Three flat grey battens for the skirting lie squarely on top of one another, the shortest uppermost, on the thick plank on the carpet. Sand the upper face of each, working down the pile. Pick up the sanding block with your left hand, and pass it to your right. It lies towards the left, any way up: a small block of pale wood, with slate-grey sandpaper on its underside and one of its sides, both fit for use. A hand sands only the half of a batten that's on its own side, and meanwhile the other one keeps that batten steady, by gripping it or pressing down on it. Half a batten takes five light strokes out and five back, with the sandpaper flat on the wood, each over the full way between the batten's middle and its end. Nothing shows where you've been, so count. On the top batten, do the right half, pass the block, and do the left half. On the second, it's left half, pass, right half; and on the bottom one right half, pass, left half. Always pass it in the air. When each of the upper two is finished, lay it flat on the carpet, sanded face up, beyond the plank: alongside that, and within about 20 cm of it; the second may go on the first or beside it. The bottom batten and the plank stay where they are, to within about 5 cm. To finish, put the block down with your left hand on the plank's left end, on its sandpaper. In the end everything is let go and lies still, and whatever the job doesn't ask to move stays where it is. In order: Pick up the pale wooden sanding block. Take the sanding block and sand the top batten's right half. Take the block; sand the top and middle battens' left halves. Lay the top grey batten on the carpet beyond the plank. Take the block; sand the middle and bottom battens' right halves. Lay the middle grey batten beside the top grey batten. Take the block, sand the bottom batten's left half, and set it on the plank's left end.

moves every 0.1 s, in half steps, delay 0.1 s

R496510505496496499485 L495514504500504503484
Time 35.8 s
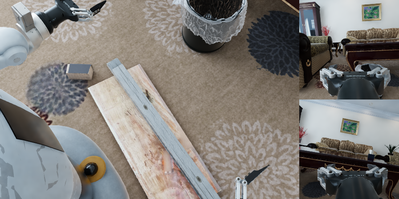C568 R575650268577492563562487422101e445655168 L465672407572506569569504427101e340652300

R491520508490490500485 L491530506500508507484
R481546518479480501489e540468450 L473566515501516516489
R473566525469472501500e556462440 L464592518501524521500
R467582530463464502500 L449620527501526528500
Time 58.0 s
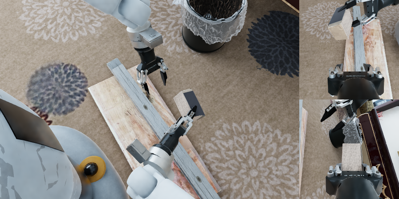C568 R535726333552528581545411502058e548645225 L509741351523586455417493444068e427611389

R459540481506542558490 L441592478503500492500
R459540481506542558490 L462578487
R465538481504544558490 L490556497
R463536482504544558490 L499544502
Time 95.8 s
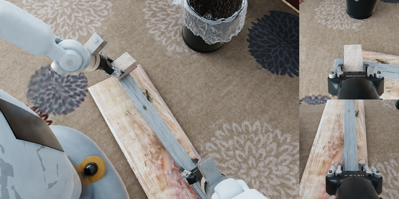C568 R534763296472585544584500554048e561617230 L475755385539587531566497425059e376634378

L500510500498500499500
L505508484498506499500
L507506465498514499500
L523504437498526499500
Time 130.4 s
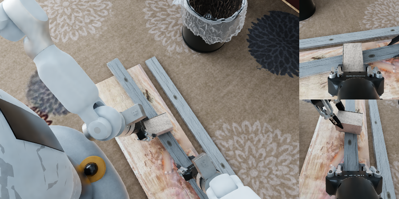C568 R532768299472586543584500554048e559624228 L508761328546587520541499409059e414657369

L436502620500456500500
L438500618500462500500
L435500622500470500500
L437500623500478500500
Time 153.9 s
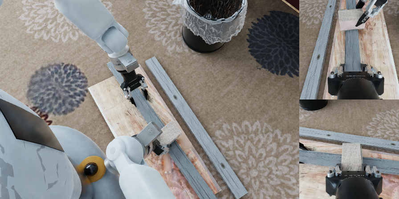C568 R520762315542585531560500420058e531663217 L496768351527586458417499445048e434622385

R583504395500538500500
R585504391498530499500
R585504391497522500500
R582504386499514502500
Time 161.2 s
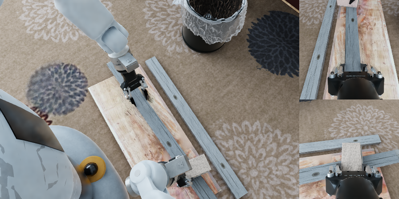C568 R543762287549585518535500406059e536654199 L496768351527586458417499445048e434622385

R576502380499498502500
R575502379499494502500
R555502401499494502500
R536502427502494501500
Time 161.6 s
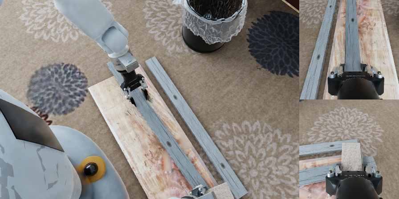C568 R560762264549585519536501407059e539640183 L496768351527586458417499445048e434622385

R499504474503490502500
R476506502500486503500
R446504547500474503500
R434502570500464500500
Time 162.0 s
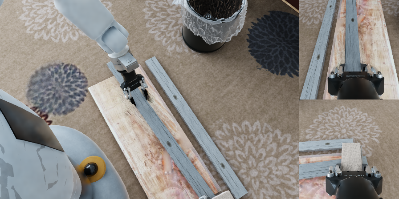C568 R560762260546586524545502411059e540635179 L496768351527586458417499445048e434622385

R424502590502462501500
R427502593502462501500
R426502600502466501500e517526561
R428500598502472501500e516530568
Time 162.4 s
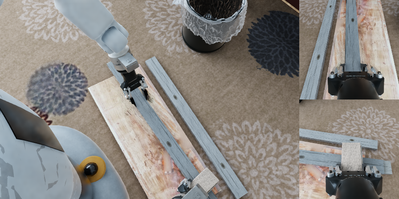C568 R545762278538585536567502426058e541640186 L496768351527586458417499445048e434622385

R428500601502478501500
R432502596500484500500
R431502601501492498500
R431502601
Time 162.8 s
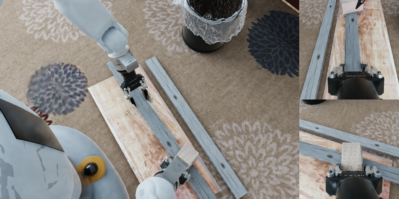C568 R530762299532585541577502436058e542648201 L496768351527586458417499445048e434622385

R426502600500502500500
R426504600499506502500
R438504578499508502500
R452502554500508500500
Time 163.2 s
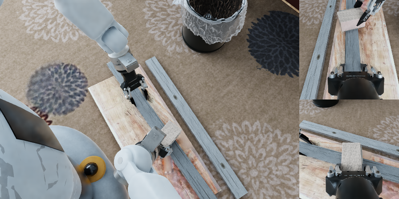C568 R516762319533585541575502434058e536659218 L496768351527586458417499445048e434622385

R476498522
R490492507e505498514
R501494498e510492507
R500496500
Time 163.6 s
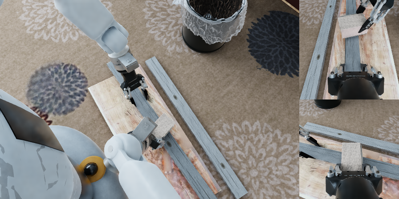C568 R512761324534585540573502432058e533662224 L496768351527586458417499445048e434622385

hold
hold
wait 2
R498486499500500500490 L500500500500500500521
R500474500 L500500500500500500521
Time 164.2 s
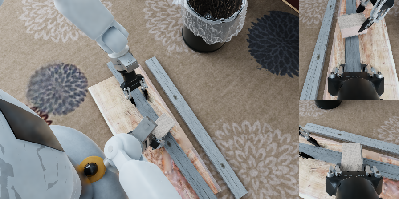C568 R512761324534585539573502432058e534661224 L496768351527586457417499445048e434622385

R519462479500504500490 L506498489500500500518
R540458455500508500490 L513498480500500500506
R559466432500514500490 L534496453
R564474423500516500490 L546494432
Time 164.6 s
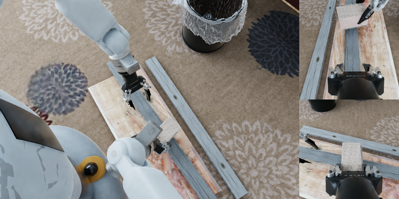C568 R517754316536585537570501429058e538657217 L498768348527586457417499445067e436622384

R567480418500516500490 L557494412
R566482417500516500490 L561498410
R555484428500514500490 L552504419
R543486440500512503490 L542508431
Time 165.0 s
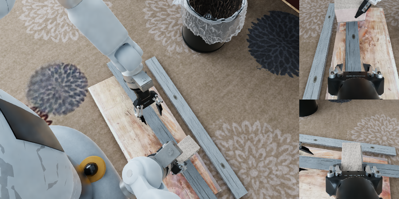C568 R532750299541585532561500421058e542649203 L510767331527586457417499445067e444624381

R527490461502506501490 L527508458
R521494476500504500490 L519506475
R504498491e507490498 L508506493502500501460
L501504498502500501460
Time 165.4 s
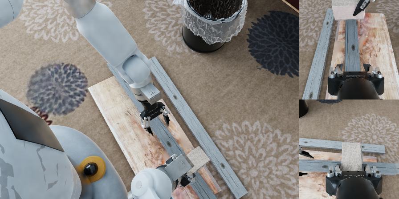C568 R538749291542586530557501418058e543644196 L515768323527586457416499445062e449626377

L499502504502500501460
L498502503500500500460
L498502503500500500460
L498502503500500500460
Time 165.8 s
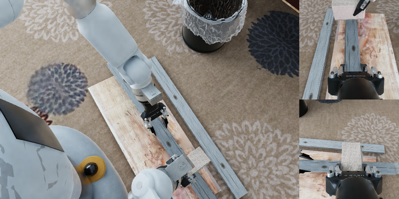C568 R538748291542586530557501418058e544643196 L516768322527586457416499445048e449626377

L498502503
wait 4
L499494502
L499486502
L517472508
L538462513502502497490
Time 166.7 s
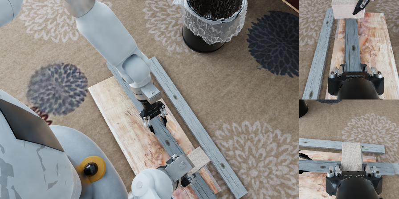C568 R538748291542586530557501418058e544643196 L515767324526587457416498445048e449625377

L570474530503502492490
L589488538503504490490
L596500548504504491490
L595502550504504491490
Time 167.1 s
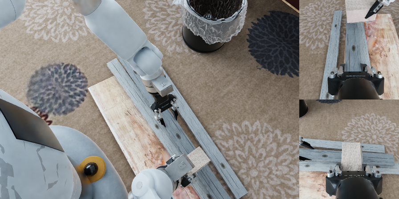C568 R538748291542586530557501418058e544643196 L526764331528587459415502448048e453625375

L592508547504504491490
L586514545504502491490
L555534530502500494490
L529552512
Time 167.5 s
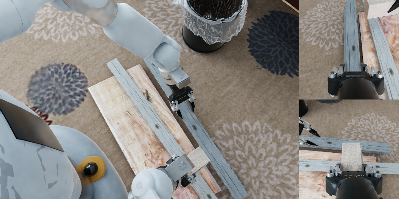C568 R538748291542586530557501418058e544643196 L542767339531586460413508451048e460632367

L510544500e498554466
L510522497e493534482
L514502501
L513500500
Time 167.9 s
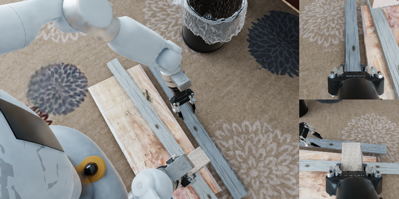C568 R538748291542586530557501418058e544643196 L543775340531586460413508451048e460641361

L508500499
L508500499
L507500498
L507500498
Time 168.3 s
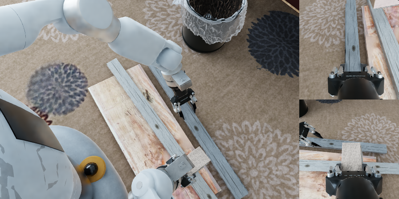C568 R538748291542586530557501418058e544643196 L544775340531586460413508451048e460642360

L507500498
L507500498
L505500496
L505500496
L505500496
L505500496
L505500496
L505500496
L505500496
L505500496501498498519
L505500496501498498519
L505498496500500500516
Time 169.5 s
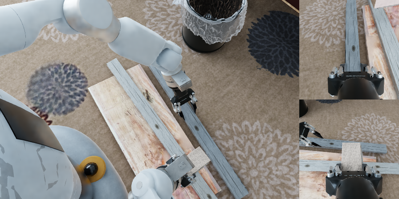C568 R538748291542586530557501418058e544643196 L544775340532586461414509450055e460642360

L504498498500500500505
L504498498
L501498496
hold
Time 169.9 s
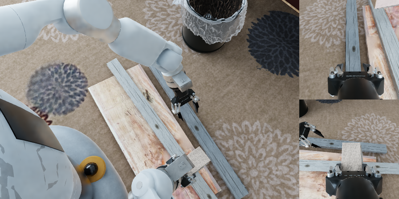C568 R538748291542586530557501418058e544643196 L544775340532586461414509450065e460641360

L500484500
L498470499
L480442500498500499506
L457424497499500502506
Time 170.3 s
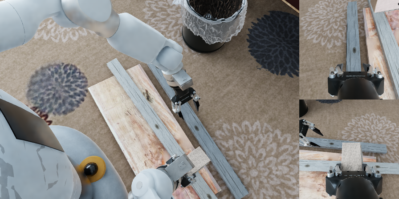C568 R538748291542586530557501418058e544643196 L545772340532586461414509449065e460638363

R492504511500498500490 L414448505496500505505
R484508521500496500490 L385478506492500507500
R469520544500490500490 L361502515493498510500e414476557
R457530563500486497490 L368500518495496506500e412478549
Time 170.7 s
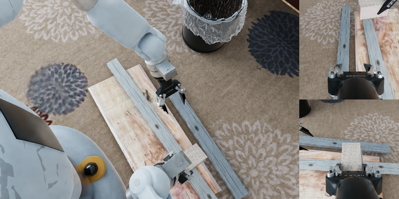C568 R535749295540586532559502420058e543646200 L526762344530586459415505448071e447625378

R445534579500484497490 L377500517495494506500
R441538581498484499490 L376502514494496508500
R443540582498484499490 L416524509496498505500
R444542580498484499490 L452544504
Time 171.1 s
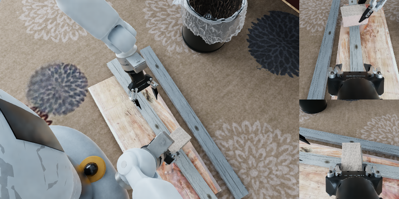C568 R523755312537585537568502427058e540654213 L502763348528586458416500445071e432622386

R463544552498488499490 L481544498
R482546524498494499490 L490540503
R499538502 L499526502
R500526497 L500516500
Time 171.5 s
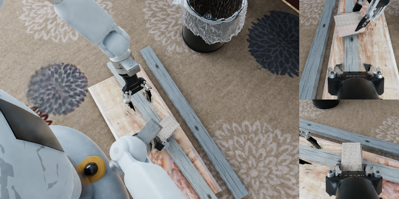C568 R515763323534585539574502432058e535660224 L498771348527586457416499445071e432626384

R502514497 L503506500499500502460
R501508496 L504502498499500502460
R500504497 L504500498500500500460
R500504497 L498500496500500500460
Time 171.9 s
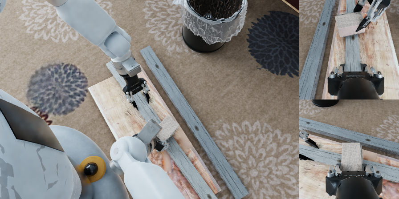C568 R515765323535585539574501432058e534661225 L498773349527587458417499445048e433628384

R500504497 L498500496500500500460
R500504497 L499500494500500500460
L498500496
hold
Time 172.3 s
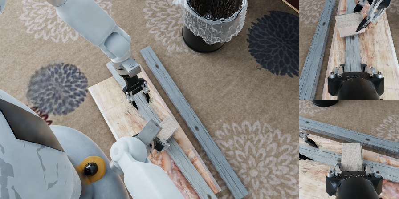C568 R515765322535585539574501432058e534661225 L498773349527587458417499445048e433628384

hold
hold
hold
hold
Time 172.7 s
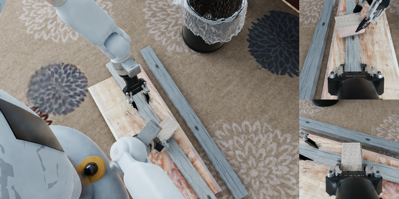C568 R515766322535585539574501432058e534661225 L498773348527587458417499445048e433628384

hold
R500504500500500500504
R500510500
R514510478498510499500
R530506455497522498500
R557504418496536499500
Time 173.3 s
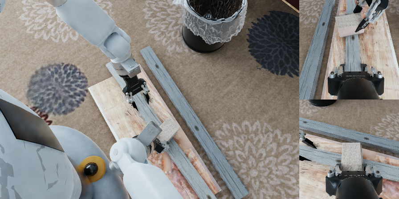C568 R517767320537585537570501429058e533661223 L498773348527587458417499445048e433628384

R578504391497546500500
R590502378497546500500
R588502378499542502500
R589502379500532500500
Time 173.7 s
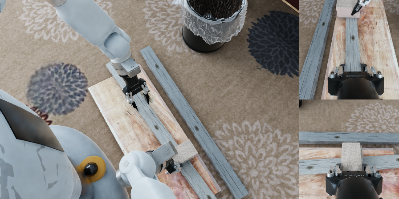C568 R533767299546585524546500411059e534659210 L498773348527587458417499445048e433628384

R588502381498524499500
R587500375497516500500
R587500373497510500500e523432420
R586500367497502500500e521422420
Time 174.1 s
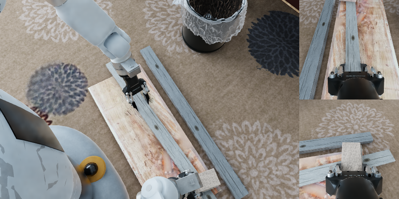C568 R551767275549585517532501405059e537649194 L498773348527587458417499445048e433628384

R584498370500494500500
R567498392500494500500
R546500420500496500500
R503500477503490502500
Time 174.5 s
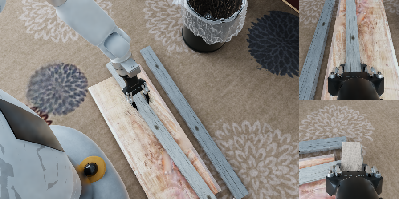C568 R566767253548585519535502406059e540636180 L498773348527587458417499445048e433628384

R479500504500486503500
R448500551500474503500
R433498578500464500500
R424498600502460501500
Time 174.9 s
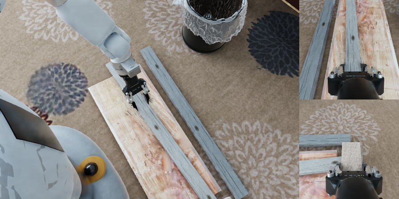C568 R560767257545586526548502412058e540635180 L498773348527587458417499445048e433628384

R424500603502460501500
R422498609502466501500
R420498608502470501500e515532569
R416500610502476501500e512536577
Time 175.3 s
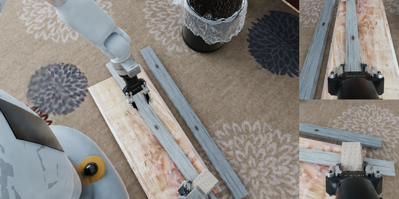C568 R545767278536585538569502428058e542641189 L498773348527587458417499445048e433628384

R422500609500482500500
R422500612500490500500
R424498610
R421500611
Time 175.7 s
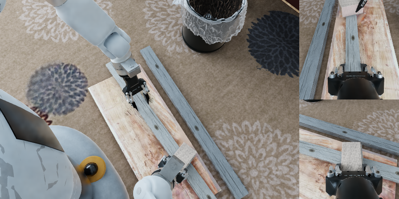C568 R528767301532585541577502436058e541650206 L498773348527587458417499445048e433628384

R425500609502504501500
R441500584500508500500
R452500559498510499500
R493502502494516498500
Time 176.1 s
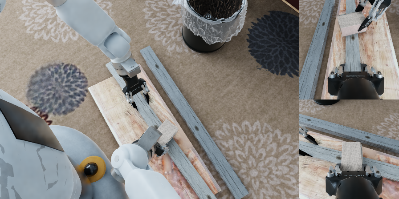C568 R514767320533585541575502434058e534660221 L498773348527587458417499445048e433628384

R523502463494520498500
R566502420497536498500
R584500396500548500500
R596500384500546500500e519476429
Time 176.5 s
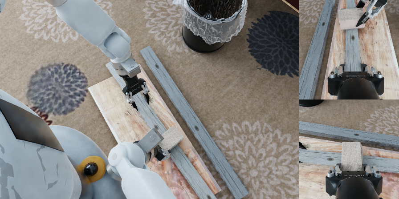C568 R521767311542585531560500420058e533662219 L498773348527587458417499445048e433628384

R594500386498540499500e522468431
R598498384498532499500
R600500382499526502500
R595500379499516502500
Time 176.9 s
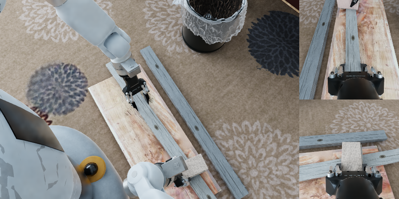C568 R541767288549585519536500407058e536655203 L498773348527587458417499445048e433628384

R590498375498510499500
R587498370498502499500
R584498370500496500500
R567498392499496502500
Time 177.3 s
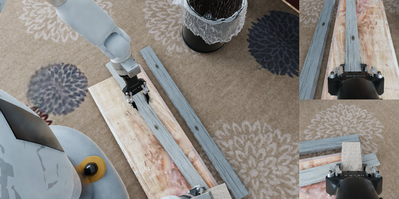C568 R560767263549585518532501405058e539643187 L498773348527587458417499445048e433628384

R546500420500496503500e507448460
R505500476503490502500
R483500502500486500500
R451500551502472501500
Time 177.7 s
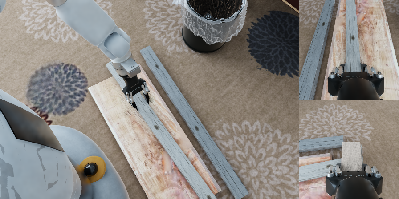C568 R566767251547586521538502407058e540634179 L498773348527587458417499445048e433628384

R432498579502462501500
R422498599502460501500
R423498605502462501500
R422498609502466501500
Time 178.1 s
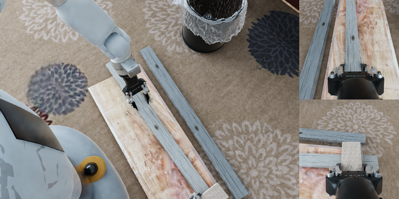C568 R553768267540585533560502420058e541638184 L498773348527587458417499445048e433628384

R422498609500470500500
R421498611502476501500
R421498611502482501500
R425498609500490500500e497546590
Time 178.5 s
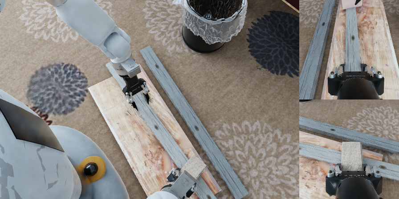C568 R536768289533585541575503434058e542646197 L498773348527587458417499445048e433628384

R425498611e489548597
R425500611500500500500
R428500608500506500500
R439500587500508500500
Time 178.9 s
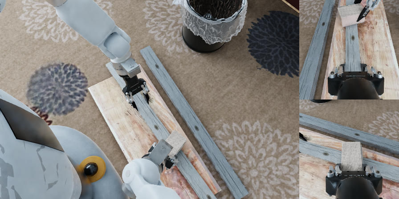C568 R520767312532585541576502435058e539656215 L498773348527587458417499445048e433628384

R450500560498508499500
R496502502495514496500
R525500464497520498500
R565502418497536498500
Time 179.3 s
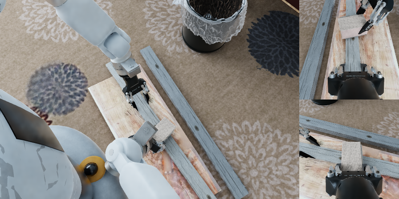C568 R514767320536585537571501429058e532662224 L498773348527587458417499445048e433628384

R580500398497548500500
R592500389499546502500
R596500387500540500500
R597500385498532499500e525458428
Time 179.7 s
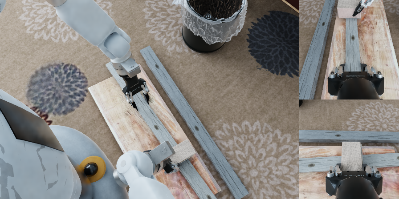C568 R531767300546585524546500411058e534659211 L498773348527587458417499445048e433628384

R594500386500524500500e526450429
R596498380498514499500
R591498373498508499500
R586498374500502500500
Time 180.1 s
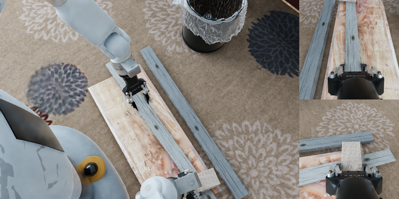C568 R551768276549585517533500405058e539649196 L498773348527587458417499445048e433628384

R583498372499496502500
R565498398499496502500
R547498425502496501500
R519494465
